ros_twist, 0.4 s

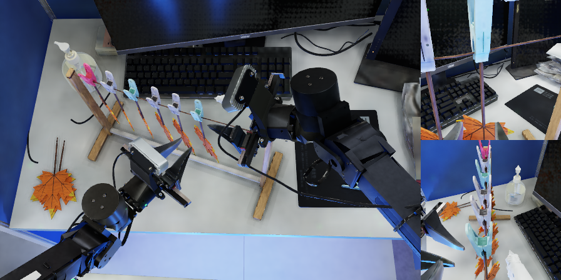R 322 19 329, 27 89 -37, 95 -31 -3, 49. L 298 97 234, 78 -62 -3, -62 -78 1, 24. Camera 7 -19 987, 38 8 -92, 5 -100 -6

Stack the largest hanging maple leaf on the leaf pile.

right_twist: {linear: {x: 0.000, y: 0.000, z: 0.001}, angular: {x: 0.00, y: 0.00, z: 0.00}}
right_gripper: {position: 0.050}
left_twist: {linear: {x: 0.000, y: -0.001, z: -0.001}, angular: {x: 0.00, y: 0.00, z: 0.00}}
left_gripper: {position: 0.024}
